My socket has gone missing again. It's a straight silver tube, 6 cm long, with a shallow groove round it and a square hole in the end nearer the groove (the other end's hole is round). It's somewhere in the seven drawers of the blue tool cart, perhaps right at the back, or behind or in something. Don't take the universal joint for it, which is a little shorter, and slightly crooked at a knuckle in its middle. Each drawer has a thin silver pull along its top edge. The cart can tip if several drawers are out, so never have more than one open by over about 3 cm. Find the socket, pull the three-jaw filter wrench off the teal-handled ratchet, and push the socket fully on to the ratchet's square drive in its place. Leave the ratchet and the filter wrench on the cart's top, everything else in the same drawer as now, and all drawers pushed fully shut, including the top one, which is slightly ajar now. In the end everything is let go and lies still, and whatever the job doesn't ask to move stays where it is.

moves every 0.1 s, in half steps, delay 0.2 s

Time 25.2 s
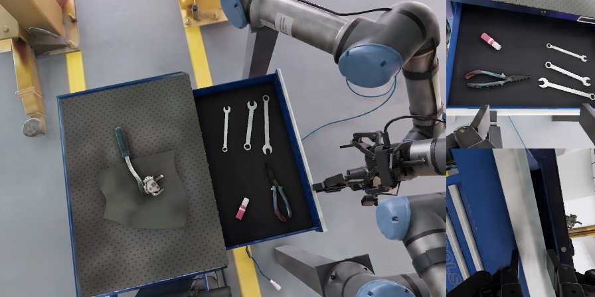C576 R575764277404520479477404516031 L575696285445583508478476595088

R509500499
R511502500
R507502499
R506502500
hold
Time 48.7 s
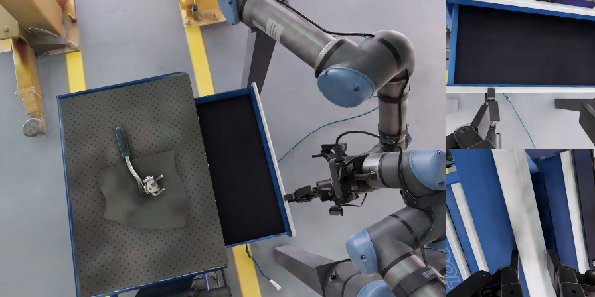C576 R555783269404519479477404517031 L561707282457590512479477595088

R536500506
R538500507
R536500506
R536500506
R534500507
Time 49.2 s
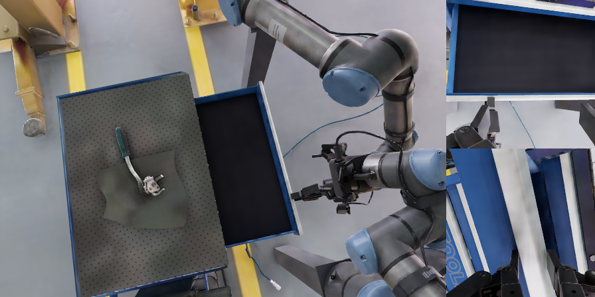C576 R562783271404519479477404517031 L561707282457590512479477595088

R530500506
R526500504
R526500504
R524500504
R524500505
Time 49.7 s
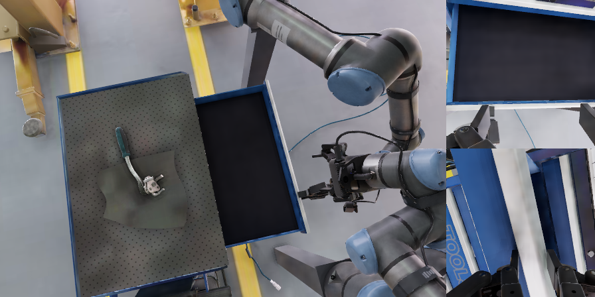C576 R568783272404519479477404517031 L561707282457590512479477595088

R520500504
R520500504
R518500503
R516500502
R514500502
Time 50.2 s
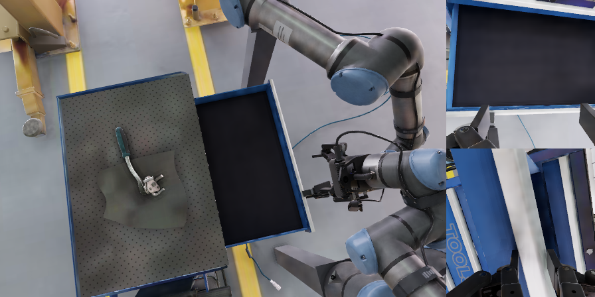C576 R572783273404519479477404517031 L561707282457590512479477595088

R514500502
R514500502
R512500503
R510500502
R510500502
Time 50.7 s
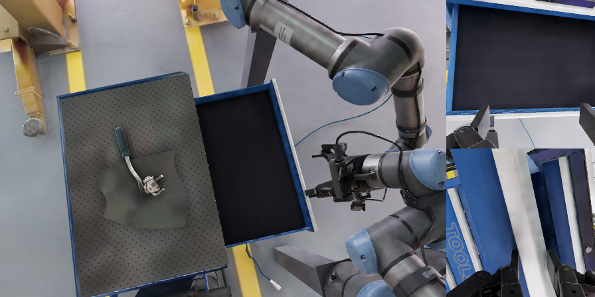C576 R574783274404519479477404517031 L561707282457590512479477595088

R510500502
R510500502
R510500502
R510500502
R508500501
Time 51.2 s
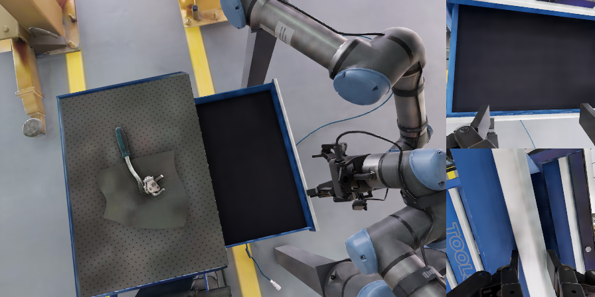C576 R575783274404519479477404517031 L561707282457590512479477595088

R508500501
R508500501
R510500502
R510500502
R510500502
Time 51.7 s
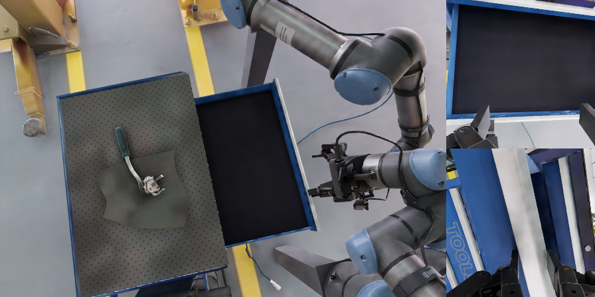C576 R576783274404519479477404517031 L561707282457590512479477595088

R508500501
R504500500
hold
hold
hold
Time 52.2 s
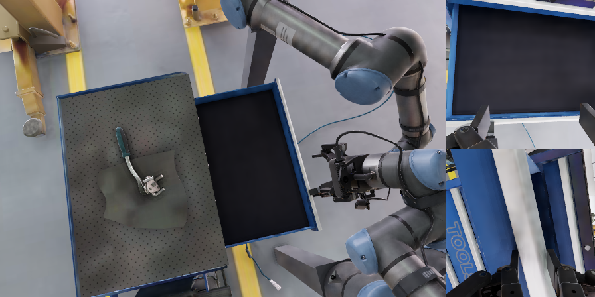C576 R577783274404519479477404517031 L561707282457590512478477595088

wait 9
R503500499500500500511
R503500499500500500511
R503500499498500499511
hold
hold
hold
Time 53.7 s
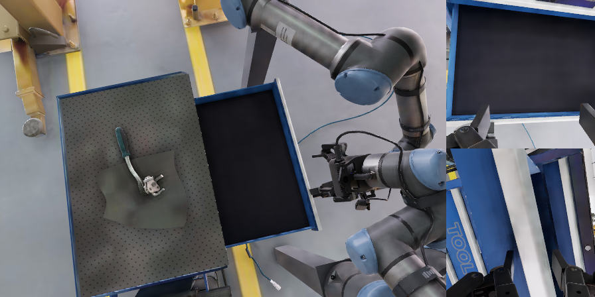C576 R578784274404520479477404518041 L561707282457590512478477595088

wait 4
R510500502514496502500
R517500505528494505500
R524504505536492508500
R522508505532494507500
R512522503520496504500
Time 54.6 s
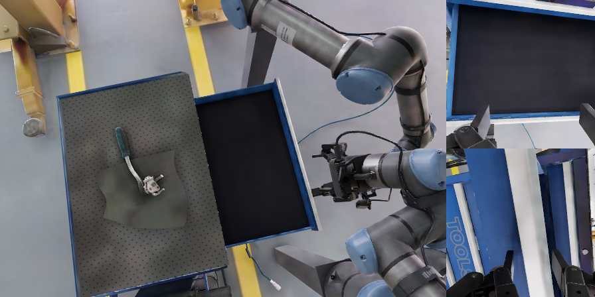C576 R580783275404520479479402504041 L561707282457590512478477595088

R504530502508500501500
R500536500
R499536502
R496522500
R492510499
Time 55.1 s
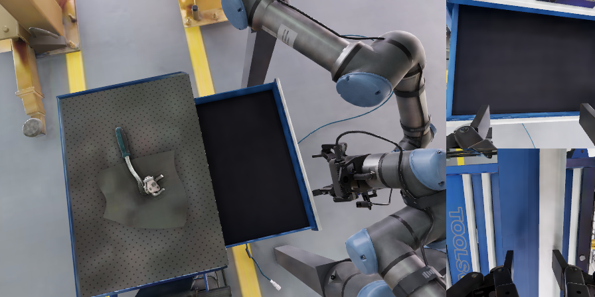C576 R582790275404520479481402496041 L561707282457590512478477595088

R490502498
R488502497
R481500494
R471498492
R463498491
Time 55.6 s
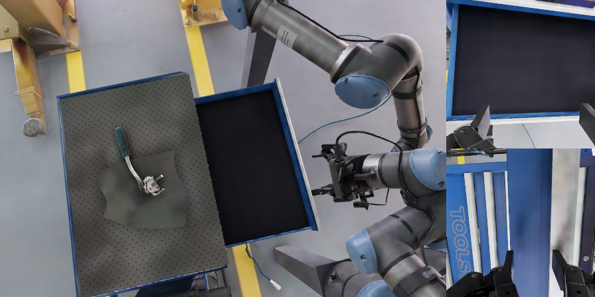C576 R580791275404520479481402496041 L561707282457590512478477595088

R464498492
R466498493
R464498492
R464498492
R474500494
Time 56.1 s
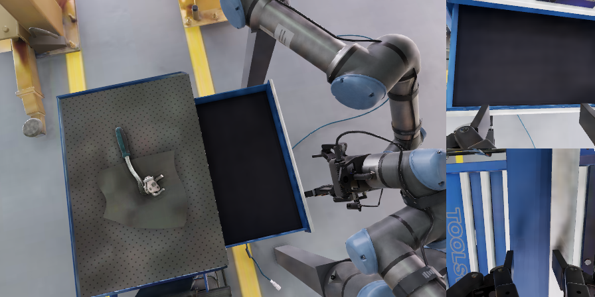C576 R573791273404520479481402496041 L561707282457590512478477595088

R474500494
R473500493
R464498492
R464498492
R464498492
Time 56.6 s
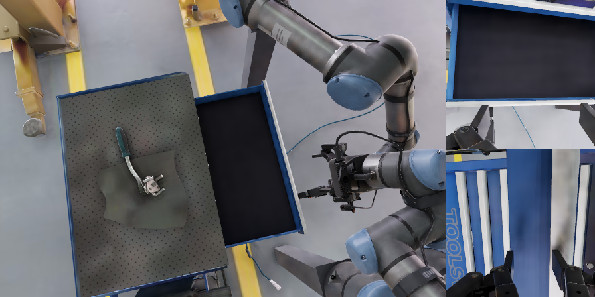C576 R566791272404520479481402496041 L561707282457590512478477595088

R464498492
R465498490
R474500494
R474500494
R473500493
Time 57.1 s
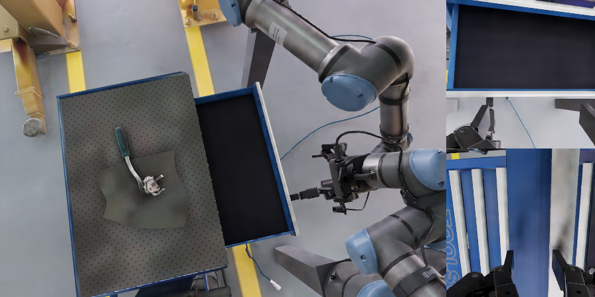C576 R559791270404520479481402496041 L561707282457590512478477595088

R464498492
R463498491
R464498492
R464498492
R464498492
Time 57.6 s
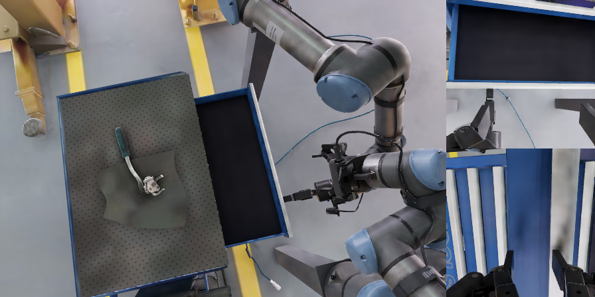C576 R553791269404520479481402496041 L561707282457590512478477595088

R474498494
R474500494
R473500493
R464498492
R464498492
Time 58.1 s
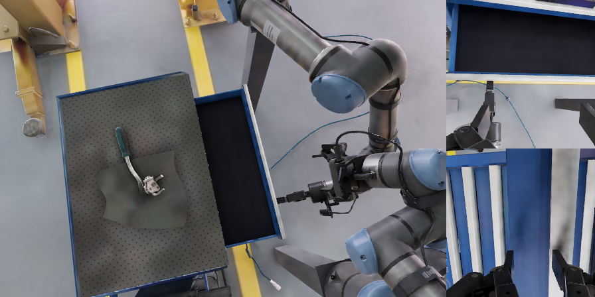C576 R547791267404520479481402496041 L561707282457590512478477595088

R466498493
R464500492
R464498492
R473498493
R474498494
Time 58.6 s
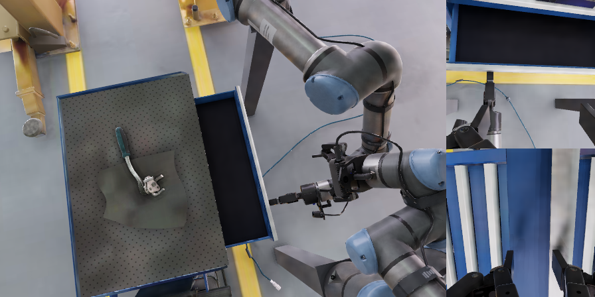C576 R539791266404520479481402496041 L561707282457590512478477595088

R473500493
R464500492
R464498494
R464498494
R464498492
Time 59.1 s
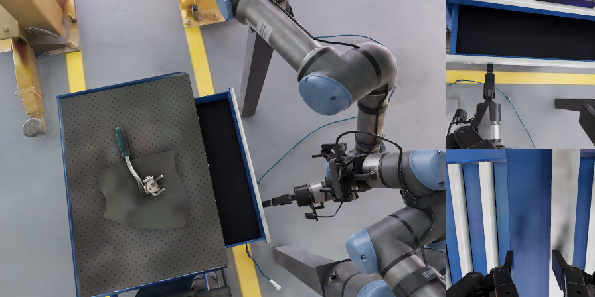C576 R533791264404520479481402496041 L561707282457590512478477595088

R464500492
R474498494
R474498496
R473498493
R464500492
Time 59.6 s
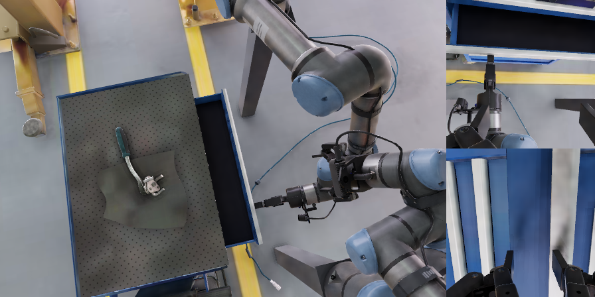C576 R526791263404520479480402496041 L561707282457590512478477595088

R464500492
R464500492
R464498494
R464498494
R474500496
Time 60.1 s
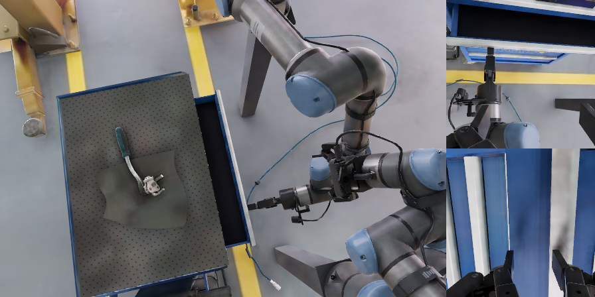C576 R520791261404520479480402496041 L561707282457590512478477595088

R474500494
R473500493
R464500494
R461502495
R463502495
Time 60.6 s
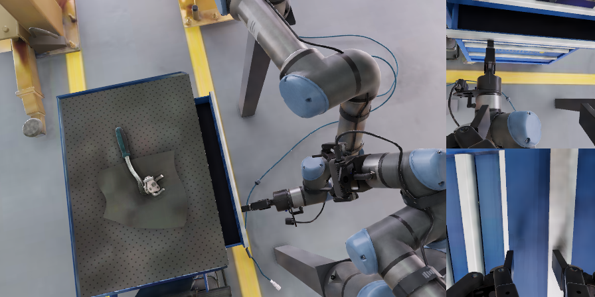C576 R514790260404520479480402496041 L561707282457590512478477595088

R464502494
R466502494
R473504497
R475504498
R475504498
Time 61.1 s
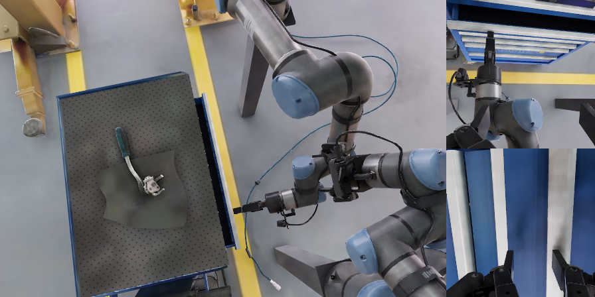C576 R507790258404520479480402496041 L561707282457590512478477595088

R471502497
R473502497
R477504499
R478504500
R481504499
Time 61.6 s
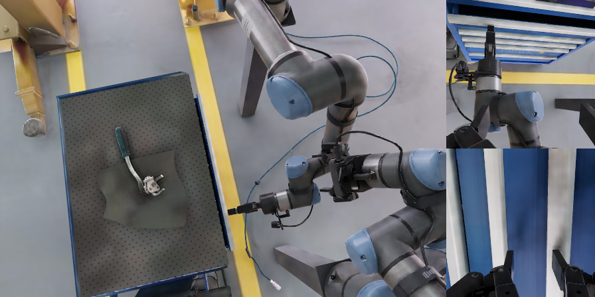C576 R502790257404520479480402496041 L561707282457590512478477595088

R483504499
R483504499
R485502500
R485502500
R487502501
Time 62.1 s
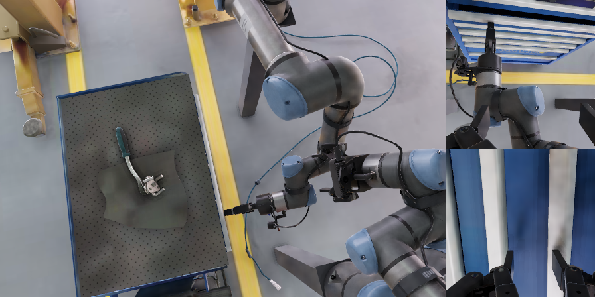C576 R499790256404520479480402496041 L561707282457590512478477595088

R487504499
R489504500
R489504500
R491502501
R491502501
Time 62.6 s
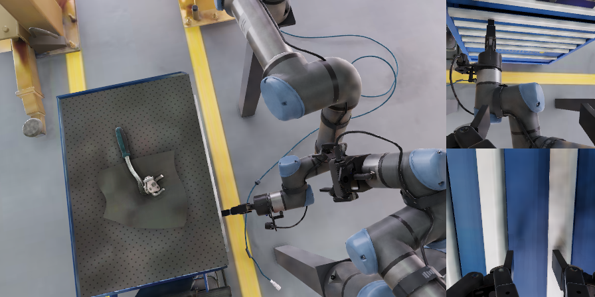C576 R497790256404520479480402496041 L561707282457590512478477595088

R491502501
R489502500
R489504500
R493504501
R493504501
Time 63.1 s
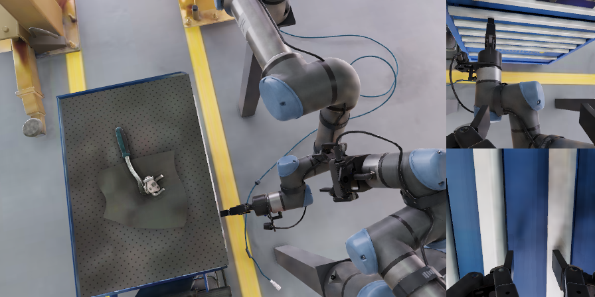C576 R496790256404520479480402496041 L561707282457590512478477595088

R495502502
R493502501
R493502501
R493502501
R493502501
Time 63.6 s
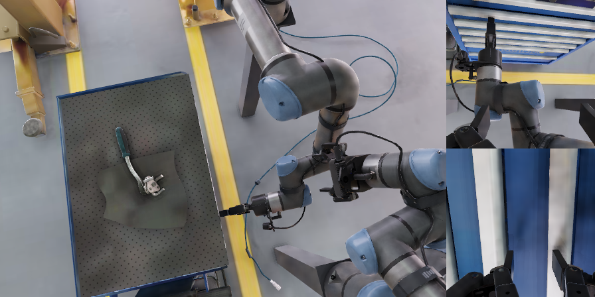C576 R495790256404520479480402496041 L561707282457590512478477595088

R493504501
R491504501
R493504501
R496502500
hold
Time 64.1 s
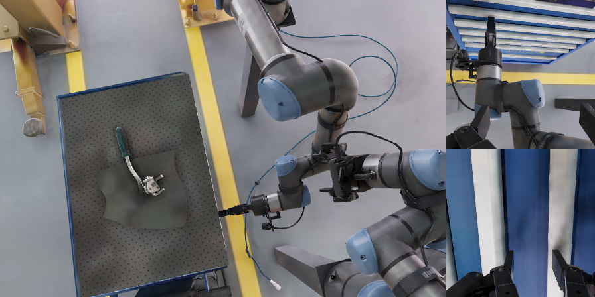C576 R494790256404520479480402496041 L561707282457590512478477595088

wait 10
R501504503 L500512500
R506506502 L500524500
R507508503 L500534500
R510510502 L500534500
R510510502 L502534501
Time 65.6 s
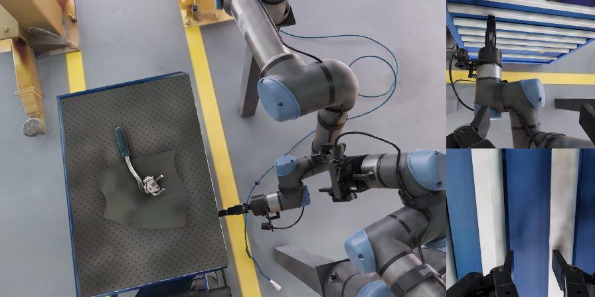C576 R495791256404520479480402496041 L561710282457589512479477595088

R512510503 L503534499
R510506502 L501530498
R506516500 L501528498
R502526501 L500528500
R502534501 L500528500
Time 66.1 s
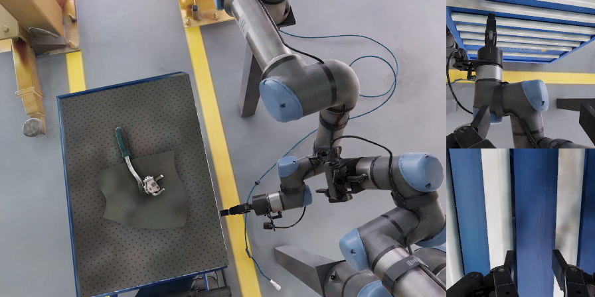C576 R496793256404520479480402496041 L561717282457589512478477595088

R502530501 L501526498
R501526498 L501524498
R500524500 L501522498
R500522500 L500520500
R500520500 L500518500
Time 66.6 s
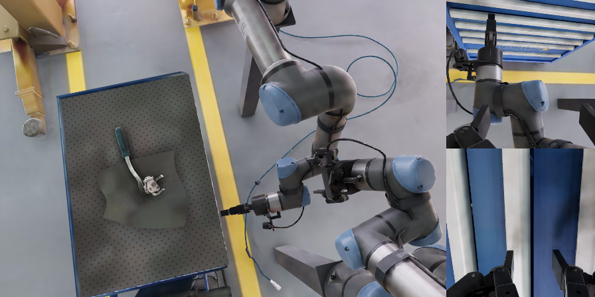C576 R496799256404520479480402496041 L561723282457589512478477595088

R500518500 L500516500
R500516500 L501516498
R500514500 L501514498
R500510500 L501510498
R496506500
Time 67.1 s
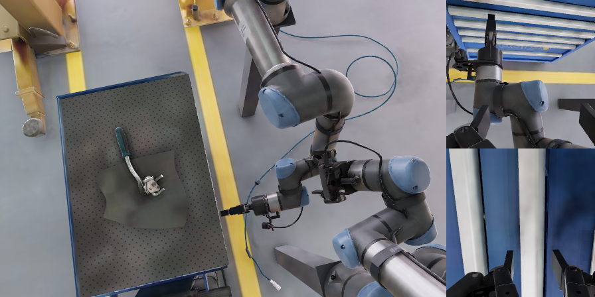C576 R496803256404520479480402496041 L561726282457589512478477595088

R492502499
R490502498
R490502498
R492500499
R492500499
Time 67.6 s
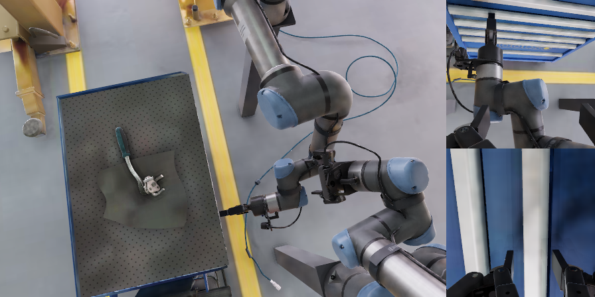C576 R495803256404520479480402496041 L561727282457590512478477595088

R494500498
R494502500
R494502500
R494500500
R494500500
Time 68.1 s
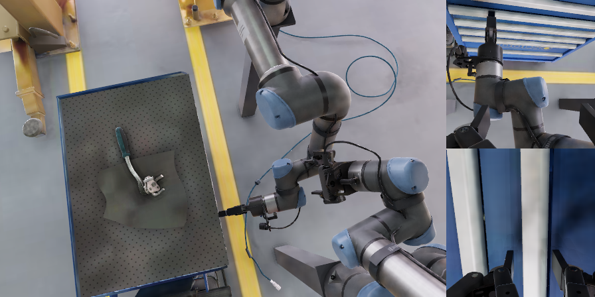C576 R494803256404520479480402496041 L561727282457590512478477595088

R494500500
R494502500
R494502500
R494502500
R494500500
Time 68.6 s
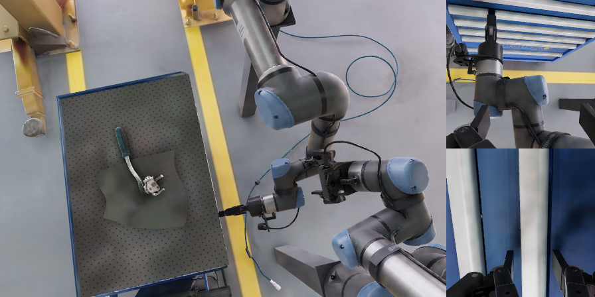C576 R492803256404520479480402496041 L561727282457590512478477595088

R494500498
R496500498
R498502499
hold
hold
